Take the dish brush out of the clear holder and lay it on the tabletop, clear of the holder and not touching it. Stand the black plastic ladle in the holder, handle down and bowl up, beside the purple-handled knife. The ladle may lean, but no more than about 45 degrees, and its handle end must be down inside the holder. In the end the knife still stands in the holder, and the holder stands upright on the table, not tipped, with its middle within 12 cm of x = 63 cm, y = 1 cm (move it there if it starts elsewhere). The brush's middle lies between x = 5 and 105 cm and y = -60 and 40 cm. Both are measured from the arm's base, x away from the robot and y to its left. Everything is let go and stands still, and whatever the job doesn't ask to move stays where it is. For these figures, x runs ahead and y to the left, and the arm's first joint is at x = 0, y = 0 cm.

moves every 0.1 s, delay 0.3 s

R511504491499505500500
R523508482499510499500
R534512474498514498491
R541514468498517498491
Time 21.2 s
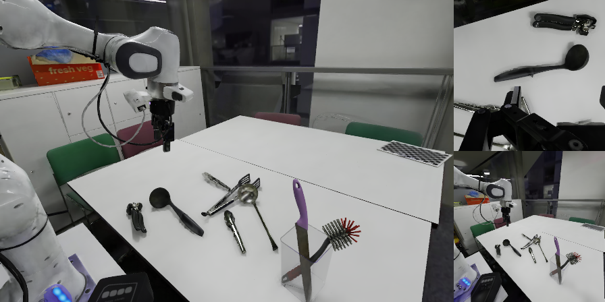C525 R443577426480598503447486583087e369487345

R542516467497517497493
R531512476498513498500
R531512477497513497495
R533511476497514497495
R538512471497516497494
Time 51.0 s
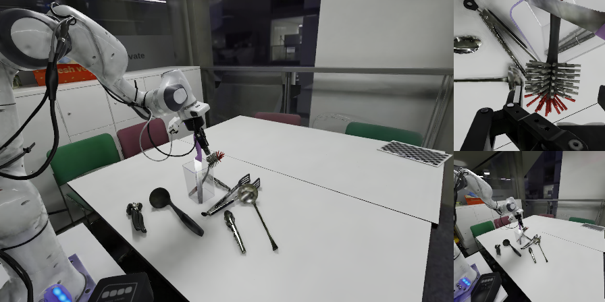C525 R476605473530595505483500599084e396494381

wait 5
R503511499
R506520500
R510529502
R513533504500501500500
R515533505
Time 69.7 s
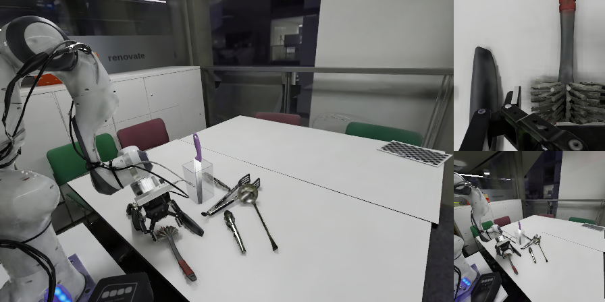C525 R442656407541582462422510438087e392497391

hold
R500484500
R500468500500500501500
R497463513501500503486
R493464526502500505486
R492472528502500505488
R491481534501500505481
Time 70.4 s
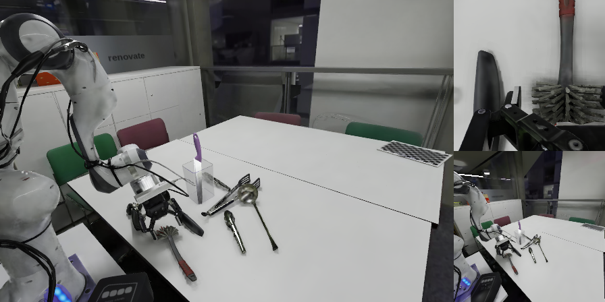C525 R443653407542582461422510438086e391496388

R493488539500500505483
R494492547500500506484
R497496538499500504495
R496499540499500504489
R495502543499500505489
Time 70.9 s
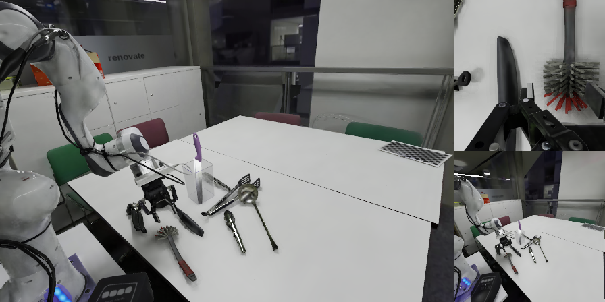C525 R439643418536586465421508439058e388491379

R493504547499500505490
R493507549499500505493
R493509546499500504493
R494511541498500504495
R495512531498500503500
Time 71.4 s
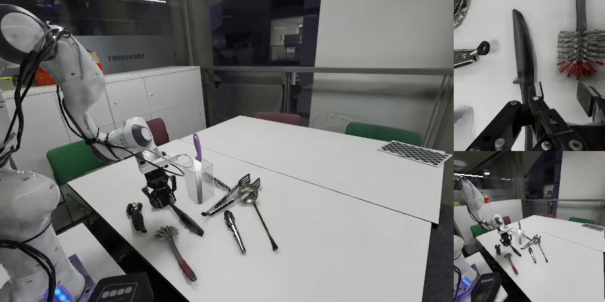C525 R437640432531589467421505440044e387492382

R496512527497500503500
R496511524498500503500
R496510523498499503500
R495510521498499502500
R495510519498500502500
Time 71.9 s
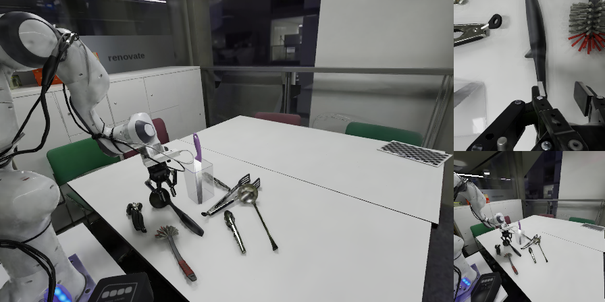C525 R436640442528591468420503440038e387494387

R495510515497500502500
R496510515497500502494
R496510516498500502494
R495510517498500502495
R495510515498500502500
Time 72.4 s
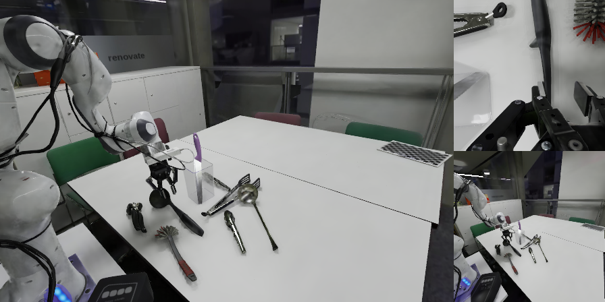C525 R435640447526591469420503440037e387496390

R496510512497499502500
R496510510497499502500
R496510508498499502500
R496510508
R496510508
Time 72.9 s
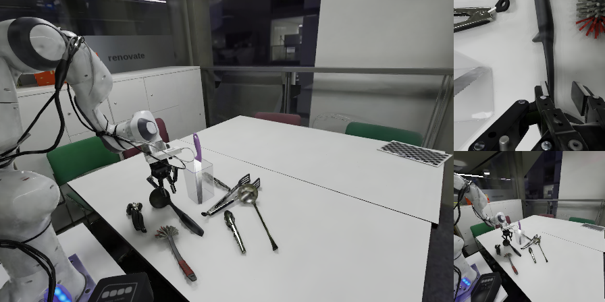C525 R435640449526592469420502440032e388496391

R497509507
R498507506
R499504503
hold
hold
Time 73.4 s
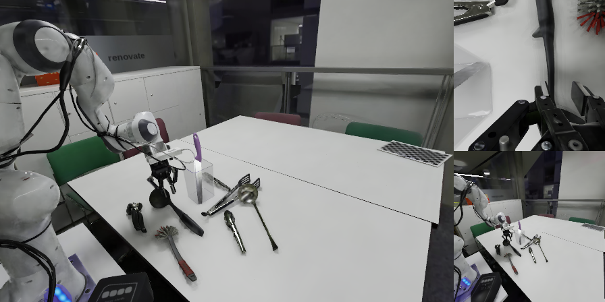C525 R434642450524592468420500439032e388497393

R501497499
R500497499
R500497498
R500498498
R500498498
R500498498
R500498498
R500498498
R499498498
R499498498
R499499498
R499500498
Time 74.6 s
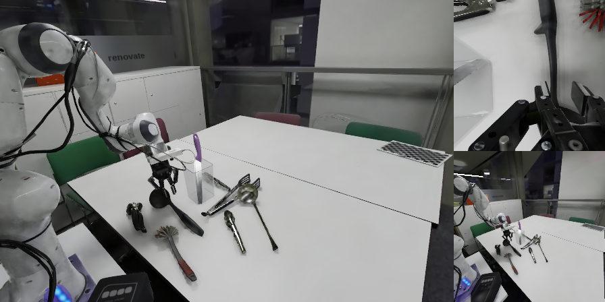C525 R434643452524591467420500439032e388499395

R499500498
hold
hold
hold
hold
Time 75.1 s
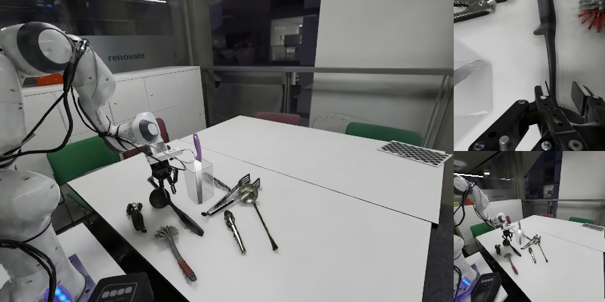C525 R434642451524591467420500439032e388498395

hold
R502510498
R504518495
R506526493
R508531494
R509531496
R509525499
R509522501
